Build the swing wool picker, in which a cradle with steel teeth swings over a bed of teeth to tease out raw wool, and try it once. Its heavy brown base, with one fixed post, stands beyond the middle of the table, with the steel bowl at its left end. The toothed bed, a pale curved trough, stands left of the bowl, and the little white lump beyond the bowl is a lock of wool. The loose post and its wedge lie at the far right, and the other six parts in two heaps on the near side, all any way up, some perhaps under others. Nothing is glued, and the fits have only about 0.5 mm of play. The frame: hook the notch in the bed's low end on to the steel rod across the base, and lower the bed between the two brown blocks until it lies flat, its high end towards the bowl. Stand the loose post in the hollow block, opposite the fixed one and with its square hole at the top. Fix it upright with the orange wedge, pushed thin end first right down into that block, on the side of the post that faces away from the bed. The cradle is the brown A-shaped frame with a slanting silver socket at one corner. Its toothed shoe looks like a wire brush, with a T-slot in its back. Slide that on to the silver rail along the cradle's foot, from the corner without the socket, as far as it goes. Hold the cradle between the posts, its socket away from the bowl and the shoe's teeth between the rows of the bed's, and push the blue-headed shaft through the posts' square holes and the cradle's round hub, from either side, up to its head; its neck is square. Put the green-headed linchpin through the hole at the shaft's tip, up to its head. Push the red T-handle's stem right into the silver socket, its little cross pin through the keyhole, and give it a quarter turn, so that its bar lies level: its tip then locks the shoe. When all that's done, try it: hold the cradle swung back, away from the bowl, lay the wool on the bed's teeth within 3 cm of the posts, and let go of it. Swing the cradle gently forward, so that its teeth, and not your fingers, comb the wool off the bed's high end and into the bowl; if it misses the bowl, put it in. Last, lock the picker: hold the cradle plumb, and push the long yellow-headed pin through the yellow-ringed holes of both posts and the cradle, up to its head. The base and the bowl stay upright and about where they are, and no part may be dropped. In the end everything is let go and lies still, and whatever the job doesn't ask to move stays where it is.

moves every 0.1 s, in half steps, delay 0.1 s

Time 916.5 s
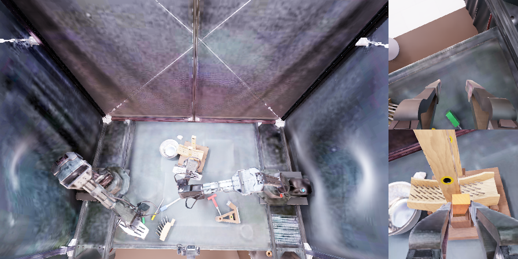C565 R500759324517547587596512475019 L430774227487594468409501541035

R499518522491508476490
R499518522491508478490
R501524522495508486490
R503526522498508494490
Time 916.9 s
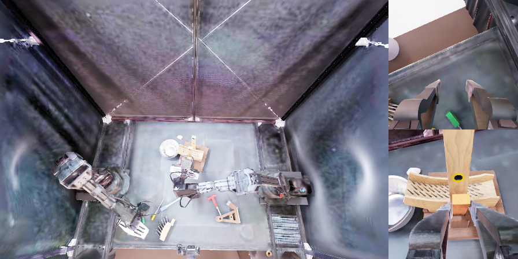C565 R499760324523547585596501473019 L430774227487594468409501541035

R505530520498506496490
R507532518496506498490
R507534518496506498490
R507528518496506498490
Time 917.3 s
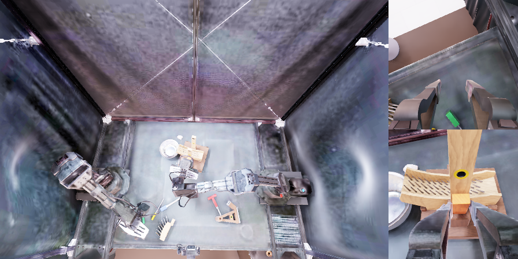C565 R499763325524548585596499473019 L430774227487594468409501541035

R509528516496504496490
R511532513496504496490
R511536513496504496490
R511538511498504496490
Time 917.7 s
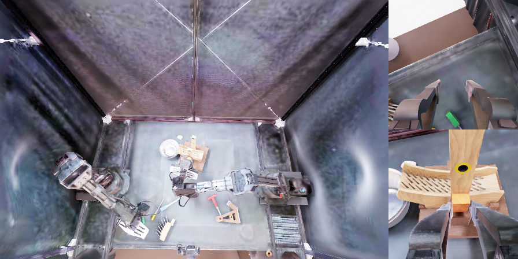C565 R499765325524548584596499473019 L430774227487594468409501541035

R511536511498506496490
R513538511496506494490
R515540509496504494490
R515544509494504492490
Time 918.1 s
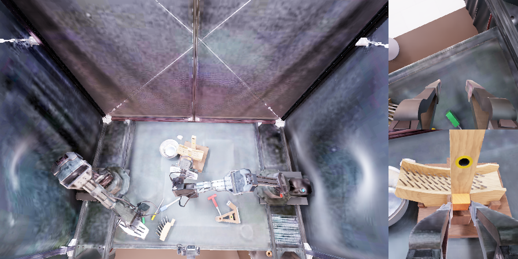C565 R499766325524548584596499473019 L430774227487594468409501541035

R517550509494504492490
R518554507494506492490
R518558507491506490490
R517558509491504490490
R518556507491504490490
R518556507491506490490
R518558507491506490490
R518558507491506490490
R519556509491506490490
R518556507491506490490
R518556507491506490490
R518556507491506490490
R510530503496502496490
R502504502500502500490
R502504502498502500514
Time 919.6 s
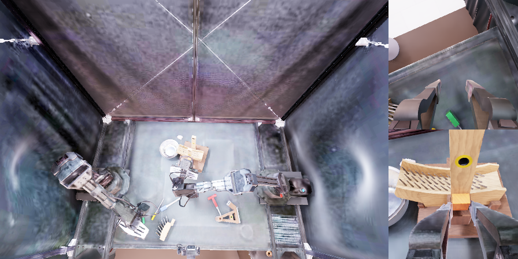C565 R499766325524548584596499473019 L430774227487594468409501541035

R502510500498500498510
R504512500498500498506
R497508490
R493508480
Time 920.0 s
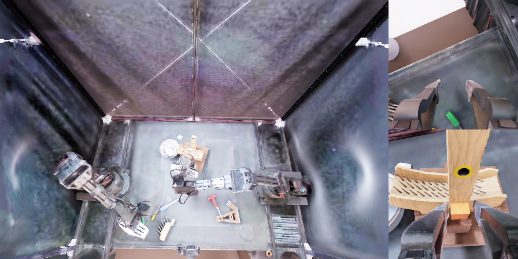C565 R500767328527547584595497470029 L430774227487594468409501541035

R493506478
R490496462
R485484449
R483474439496494496500
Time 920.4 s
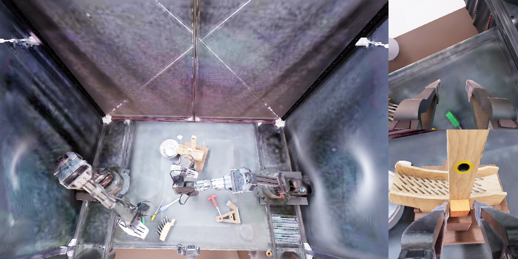C565 R500767325527548584596496471028 L430774227487594468409502541035

R480466431492492492500
R486474455485488487500
R491478480479488481500
R498484494475484477500
